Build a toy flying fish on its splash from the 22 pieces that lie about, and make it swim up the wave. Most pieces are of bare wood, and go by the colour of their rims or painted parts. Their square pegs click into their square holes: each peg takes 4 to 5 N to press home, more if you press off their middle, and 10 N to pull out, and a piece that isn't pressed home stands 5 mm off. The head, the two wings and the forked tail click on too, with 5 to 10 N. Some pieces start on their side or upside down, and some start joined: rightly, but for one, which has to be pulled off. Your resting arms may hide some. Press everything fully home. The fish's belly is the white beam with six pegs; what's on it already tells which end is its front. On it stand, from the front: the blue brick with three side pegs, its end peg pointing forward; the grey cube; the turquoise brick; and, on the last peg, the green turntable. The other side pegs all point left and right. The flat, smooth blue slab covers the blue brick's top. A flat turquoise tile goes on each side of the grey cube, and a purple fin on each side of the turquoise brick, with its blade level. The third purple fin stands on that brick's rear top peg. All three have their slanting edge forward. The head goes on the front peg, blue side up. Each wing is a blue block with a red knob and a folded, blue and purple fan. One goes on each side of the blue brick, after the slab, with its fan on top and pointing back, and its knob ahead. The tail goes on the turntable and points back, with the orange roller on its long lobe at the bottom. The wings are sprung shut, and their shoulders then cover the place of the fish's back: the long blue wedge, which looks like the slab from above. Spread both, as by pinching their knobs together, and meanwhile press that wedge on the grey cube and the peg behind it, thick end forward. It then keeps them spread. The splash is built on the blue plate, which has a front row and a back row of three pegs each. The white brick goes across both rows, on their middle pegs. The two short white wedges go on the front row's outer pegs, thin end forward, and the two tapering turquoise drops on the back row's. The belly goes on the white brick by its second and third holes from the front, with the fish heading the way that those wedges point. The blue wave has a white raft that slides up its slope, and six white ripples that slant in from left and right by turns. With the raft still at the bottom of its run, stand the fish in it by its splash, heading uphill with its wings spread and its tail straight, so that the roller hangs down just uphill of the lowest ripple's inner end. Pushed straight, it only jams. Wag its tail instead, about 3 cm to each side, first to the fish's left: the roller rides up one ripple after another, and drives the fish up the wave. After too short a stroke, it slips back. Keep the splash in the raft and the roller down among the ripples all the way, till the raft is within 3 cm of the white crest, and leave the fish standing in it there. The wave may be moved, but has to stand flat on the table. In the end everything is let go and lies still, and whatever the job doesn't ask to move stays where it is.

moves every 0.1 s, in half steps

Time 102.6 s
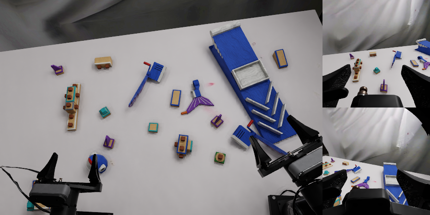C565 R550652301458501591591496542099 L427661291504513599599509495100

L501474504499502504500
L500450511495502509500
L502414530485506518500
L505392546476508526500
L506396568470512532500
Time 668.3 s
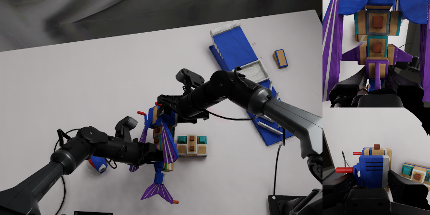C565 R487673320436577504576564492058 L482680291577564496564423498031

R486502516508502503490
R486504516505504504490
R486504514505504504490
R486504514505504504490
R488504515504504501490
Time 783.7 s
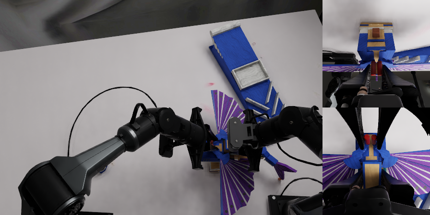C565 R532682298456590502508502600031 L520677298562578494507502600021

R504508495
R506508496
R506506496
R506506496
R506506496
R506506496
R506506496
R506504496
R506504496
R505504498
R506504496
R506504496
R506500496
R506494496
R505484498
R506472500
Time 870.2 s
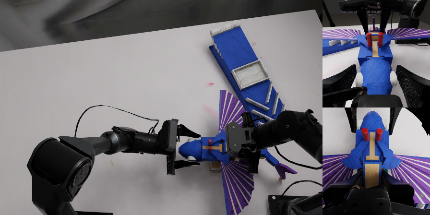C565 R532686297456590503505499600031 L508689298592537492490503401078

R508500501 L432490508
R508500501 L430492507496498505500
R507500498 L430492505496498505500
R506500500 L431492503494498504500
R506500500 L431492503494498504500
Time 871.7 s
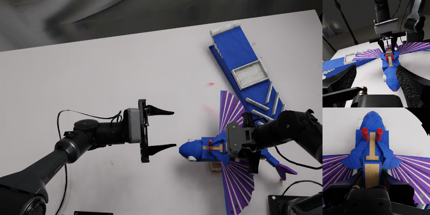C565 R532687297456590502506500600031 L493661307596525511503530405078

R504500499 L481454542521480495500
R504494501 L480450546523480495500
R504490501 L479446548523480495500
R504488501 L478454543520480497500
R502486501 L479458541518480496500
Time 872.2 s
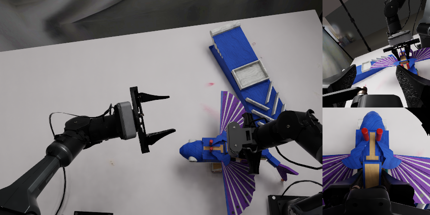C565 R533686297457590502506501600031 L492648312596515523514545412078

R501484503 L480464540516482497500
R500484506 L480468538514484496500
R497482508 L481474536511484498500
R497482509 L480480533509484499500
R496482511506500502490 L481490529506486502500
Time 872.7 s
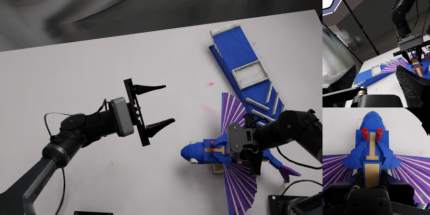C565 R533686296458591500506503600031 L491640315595508529520553417078

R495480513508500503490 L482494528504488501500
R495480513508500503490 L483496526504488501500
R495478513507502505490 L483494526504488501500
R493478513505502504490 L484492528504488501500
R493478513506502502490 L484492528506488502500
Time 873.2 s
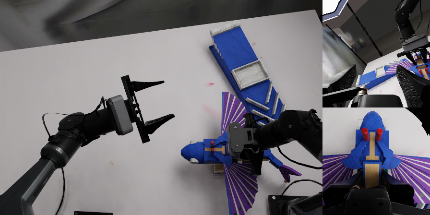C565 R533685296458591500506502600031 L491637317595505531523556421078

R493480513506502502490 L483498526503488503500
R495482513508500503490 L484504522501490503500
R494484511507500505490 L484508522499490504500
R494484511507500505490 L484510520499492504500
R494484511505500504490 L484510520497492503500
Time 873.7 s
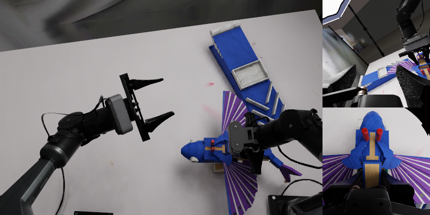C565 R534684296458591501507502600031 L491635317595504532524558422078

R494486511505500504490 L484510520497492503500
R494486511505500504490 L484510520497492503500
R492486512508500503490 L484510520497492503500
R492486512508500503490 L484510520499492504500
R493484513507500505490 L488510517497492503500
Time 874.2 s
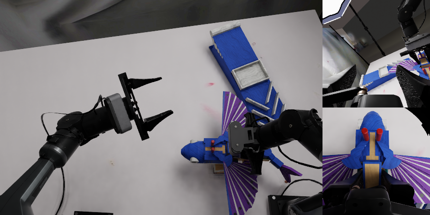C565 R534684296458591500507503600031 L490635318594504534525558422078

R493484513507500505490 L492510512497494503500
R493486513508500503490 L495510509
R493486513508500503490 L495508507
R493486513507500505490 L495508507
R493486513507500505490 L495508507
R493486513508500503490 L494506506
R493486513505500504490 L494508506
R493486513505500504490 L495508507
R493484513507500505490 L495508507
R493484513507500505490 L495508507
R493486513505500504490 L495508507
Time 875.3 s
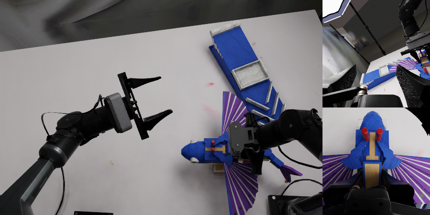C565 R534684296458591500506502600031 L490636319594505535526558423078

R492486512505500504490 L495506507
R492484512507500505490 L496506505
R492484512507500505490 L496506505
R492486512505500504490 L497504503
R492486512505500504490 L497504503
R492484512507500505490 L497504503
R492484512507500505490 L497504503
R492486512505500504490 L497504503
R492486512507500505490 L499504502
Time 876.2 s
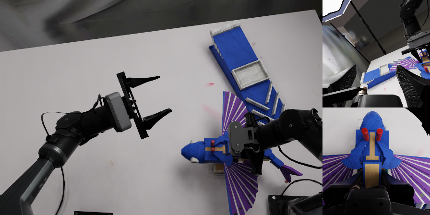C565 R534684296458591500506502600031 L489636319593505536527557423078

R492484512507500505490 L500504500
R492486512505500504490 L500504500
R492486512505500504490
R492484512507500505490
R492486512507500505490
R492486512507500505490
R492486512505500504490
R492486512505500504490
R492478512507500505490
R492474512507500505490
R492474512507500505490
R493478513506502502490
R493482513506502502490
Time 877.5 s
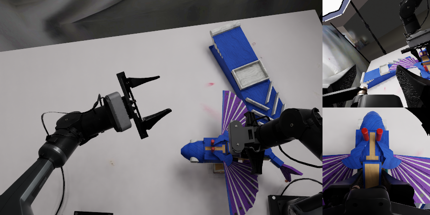C565 R534683296458591500506502600031 L489636320593505536527557423078

R493484513506502502490
R494484511508500503490
R494484511507500505490
R493484513507500505490
R494486511506500502490
R492486510505500504490
R492486510505500504490
R494486511506500502490
R492486510505500504490
R493486513507500505490
R493480513507500505490
R492472512505500504490
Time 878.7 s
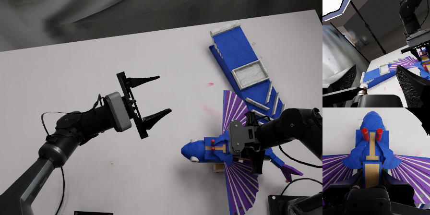C565 R534682296458591500506502600031 L489636320593505536527557423078

R492474512505500504490
R492476512508500503490
R494482511508500503490
R496484511508500503490
R493484513508500503490
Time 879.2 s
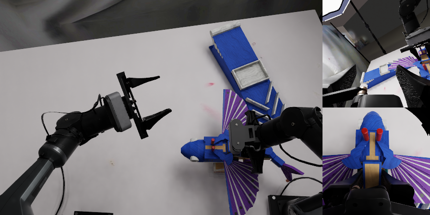C565 R534681296458591501506502600031 L489636320593505536527557423078

R494484511508500503490
R494484511507500505490
R494484511505500504490
R494486511505500504490
R492486510505500504490
R492486512507500505490
R492486512507500505490
R492486512507500505490
R492480512507500505490
R492474512507500505490
R492476512505500504490
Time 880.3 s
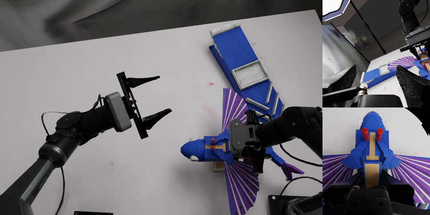C565 R533680296458591501506501600031 L489636320593505536527557423078

R495480509
R495486507
R495488507
R495488509
R497488509
R497488509
R495490507
R495490507
R497490509
R497490509
R495490507
R495490507
R493484519504506506490
R490478528504510508490
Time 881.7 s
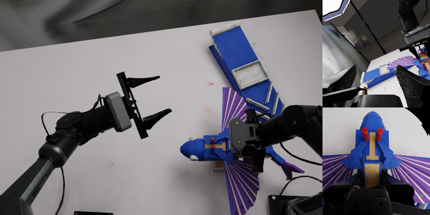C565 R533679297457590501506501600031 L489636320593505536527557423078

R476470551504524508490
R458466570504536508490
R464474560502532505490
R467482558505534504490
R467488558506538502490
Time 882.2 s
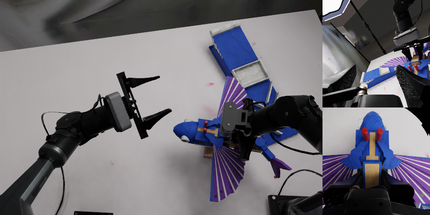C565 R528675305457590508525503597031 L489636320593505536527557423078

R472490560506546502490
R479486565508550503490
R486484563509552503490
R490484560511550504490
R490482558511550504490
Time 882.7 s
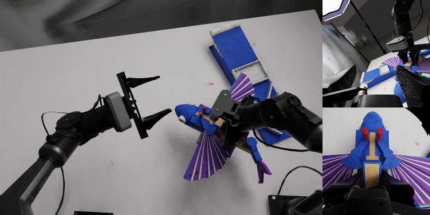C565 R526677312464591520555504583031 L489636320593505536527557423078

R488482559511548504490
R487480561513548505490
R484478562515548505490
R483476566515548505490
R483474572515548505490
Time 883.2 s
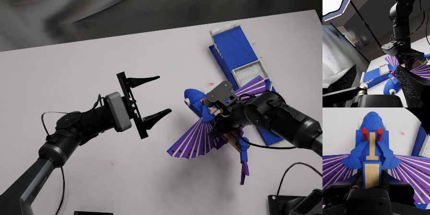C565 R526677319476592530581502559031 L489636320593505536527557423078

R481474578517546506490 L496522488495498502500
R482474581517546506490 L490544475488496504500
R484476575515538505490 L498564470483492507500
R486476569513532505490 L507568468483490507500
R489476566512528502490 L514568471483488505500
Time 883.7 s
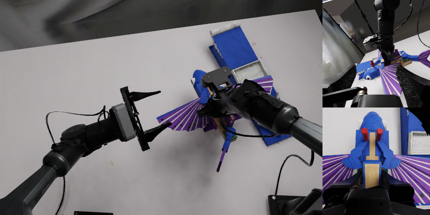C565 R524677330487592538595501532031 L488649315591515539528549417078

R490476552512518502490 L514542479489492502500
R492476554514518503490 L519542483489492500460
R491478561514520503490 L527552484487492502460
R490476571512524502490 L534568482483490505460
R492476559512518502490 L525552490486492504460
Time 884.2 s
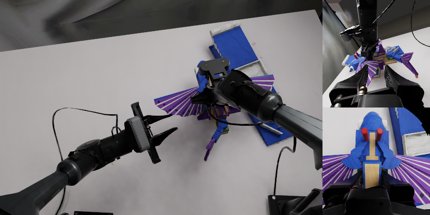C565 R523678338494592539599500515031 L493662311588522542531541414022

R495474549514510503490 L527548495489492502469
R498476542513506500490 L533544497489492500488
R499476540513504500490 L535546496489494502500
R499476538513504500490 L531540496490494503500
R498476535513502500490 L525532496493496502500
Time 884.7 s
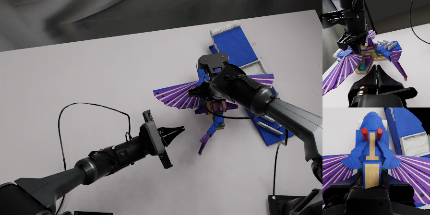C565 R523678341496592540600500509031 L498671310586527543533535412000

R499474532513502500490 L518518498
R499474527513500500490 L515512499498498499500
R500474525515498501490 L517508500498498499500
R500474525515498501490 L520508498
R498474525515496501490 L519506500499498497500
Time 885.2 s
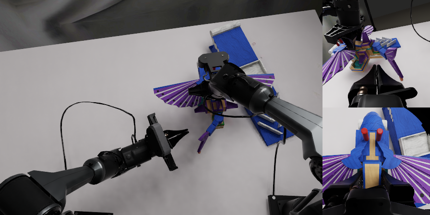C565 R523678342497592540600500507031 L501677309584531544535532412000

R498476525513496500490 L518504502
R498476525513496500490 L520500503499500497500
R498474525513496500490 L518496502
R498474525513496500490 L516490503
R498474525515496501490 L510490501
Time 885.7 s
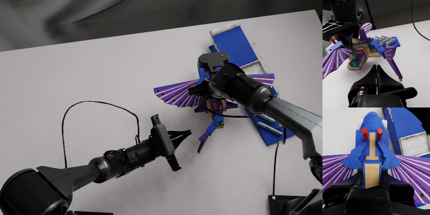C565 R523678342497592540600500507031 L503679309584532544535530411000

R498476525514496503490 L510490501
R498476525512496502490 L508490501
R496476524513496500490 L508490503
R496476524513496500490 L508488503
R495476521514496503490 L508488501
R495474521514496503490 L508488501
R494474523513496500490 L508488503
R494474523513496500490 L508488503
R495474521515496501490 L508488501
R496474522515496501490 L508488501
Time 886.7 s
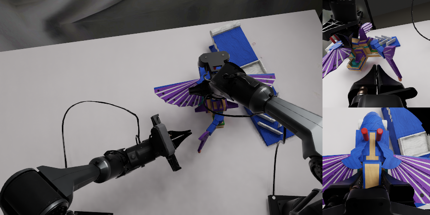C565 R524678342497592540600500507031 L503679309584532544535530411000

R496476522514496503490 L508488501
R496476522512496502490 L508488503
R495476521513494500490 L508488501
R495476521513494500490 L506490500
R495476521512496502490 L506490500
R495476521512496502490 L506490502
R495476521512496502490 L506492502
R495474521514496503490 L506492502
R495476521512496502490 L504492501
R493476521512496502490 L504492501
R493476521512496502490 L504492501
R495476520512496502490 L506490502
R495478520512496502490 L506492502
R493478519512496502490 L504492499
R493478519512496502490 L504492499
R495478520512496502490 L504494499
R495478520512496502490 L504494499
R493478519512494502490 L504494499
R493478519512496502490 L504494499
R493478519512496502490 L504494501
R493478519512496502490 L504494501
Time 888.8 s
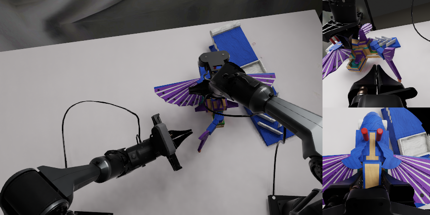C565 R524678343498592540600500506031 L504678309584532544535530411000

R493478519512496502490 L502494501
R493478519512494502490 L519506500
R493478519512494502490 L534520501
R493478519512496502490 L543518504
R494478517512496502490 L544510509503498497500
R494478517512496502490 L539498499
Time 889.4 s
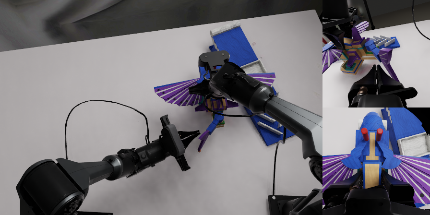C565 R524678343498591540600500507031 L509682310584532544535530411000

R494478517510496501490 L536494487
R494478517510496501490 L532492482
R494478517512496502490 L528494480
R494478517512496502490 L527496482
R494478517510496501490 L529498485
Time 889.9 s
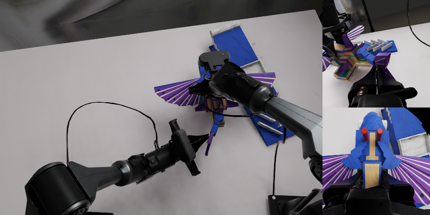C565 R524677343498591541600499507031 L517681306584530545536531412000

R494478517510496501490 L528498487
R494478517510496501490 L525498490
R494478517512496502490 L519500494
R494478517512496502490 L518500496
R494480517510496501490 L518500498
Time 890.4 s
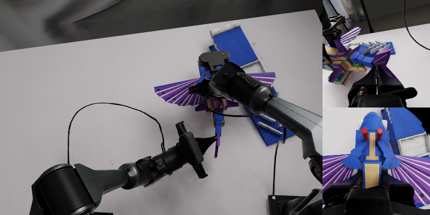C565 R524677343498591541600499507031 L521681304584530545536531412000

R494480517510496501490 L516500497
R494480517510496501490 L516498497
R494480517509496503490 L516498497
R494478517509496503490 L511500498
R494478517510496501490 L507500498
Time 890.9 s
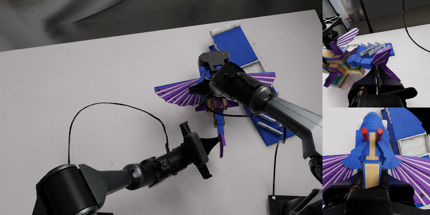C565 R524677343498591541600499507031 L524681304584530545536531412000

R492480516511496504490
R492480516511496504490
R492480516509496503490
R493480514509496503490
R495480515509498503490
R495480515509498503490
R495480515509498503490
R495480515510496501490
R493480514509496503490
R493480514509498503490
R493480514509498503490
R495480515509498503490
R495480515510496501490 L502500501
R493480514510496501490 L506500502
R493480514509496503490 L508500501
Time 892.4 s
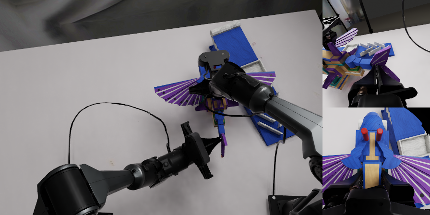C565 R524677343498591541600499507031 L525681304584530545536531412000

R495480515509498503490 L508498501
R493480514509498503490 L506500500
R493482513509498503490
R493482513509496503490 L487496493
R493480514509498503490 L472492488
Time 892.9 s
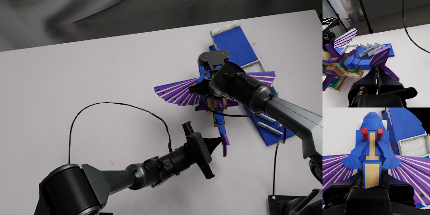C565 R524677343498591541600499508031 L525681303584531545536531412000

R493482513509498503490 L474494489
R495482513508498503490 L470488488
R495482513508498501490 L470484489
R495482513508496501490 L470482489
R496482511508496503490 L480484491
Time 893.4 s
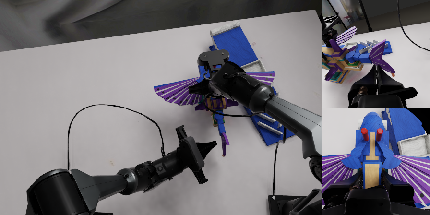C565 R523677344497591542600500507031 L520681301584532544535531412000

R496482511508496501490 L481486493
R496482511508498503490 L480486495
R496482511508498503490 L479486495
R496482511508498503490 L479484495
R496482511508498503490 L479484493
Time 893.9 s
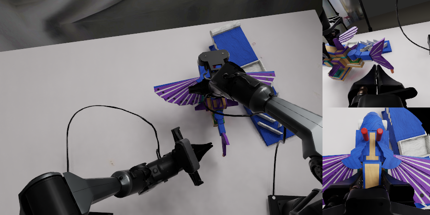C565 R523677344497591542600500507031 L517680299584532544535531412000

R496482511508498503490 L485484495
R496482511508498503490 L488486498
R496484511508498503490 L492488499
R497486509508498501490 L494490500
R497490508 L494492500
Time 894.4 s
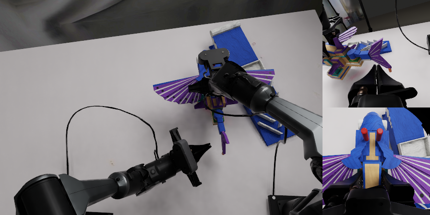C565 R523676344496590543600500508031 L516679299584532544535531412000

R499494504 L494490500
R499496504 L494490500
R497496501 L494490500
R497496501 L494490500
R497496501 L494490500
R499496502 L494492500
R499496502 L494492500
